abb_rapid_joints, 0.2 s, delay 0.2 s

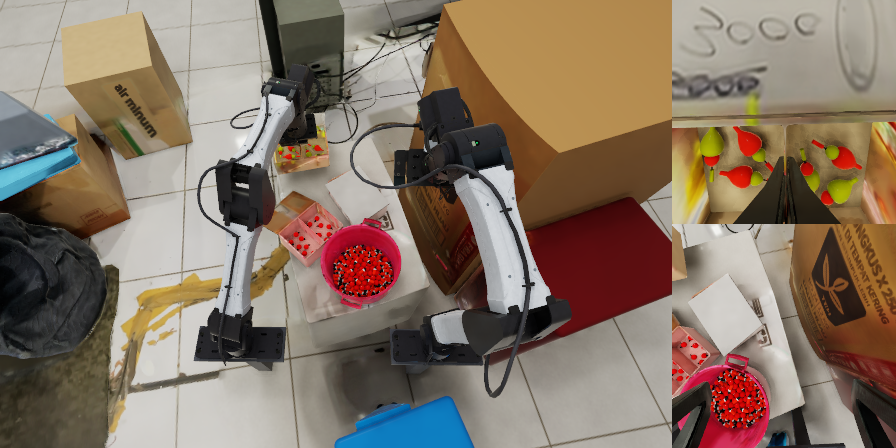R joints 15 77 99 -84 8 15, 276 -178 304, 48 -1 -88, -2 -100 0, 98. L joints -15 139 139 -74 -5 -23, 516 111 118, 28 1 -96, 16 -99 3, 2. Camera -165 -15 914, 47 2 -88, 2 -100 -2
T_ROB_R: MoveAbsJ [15.2,77.3,98.6,-83.8,8.0,14.5], vmax, fine, tool0;
T_ROB_R: g_MoveTo 98.2;
T_ROB_L: MoveAbsJ [-14.7,138.8,139.1,-74.5,-4.7,-23.2], vmax, fine, tool0;
T_ROB_L: g_MoveTo 2.4;

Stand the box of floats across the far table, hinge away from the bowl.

T_ROB_L: MoveAbsJ [-14.4,142.9,133.9,-68.2,-6.7,-28.7], vmax, fine, tool0;
T_ROB_L: g_MoveTo 0.0;
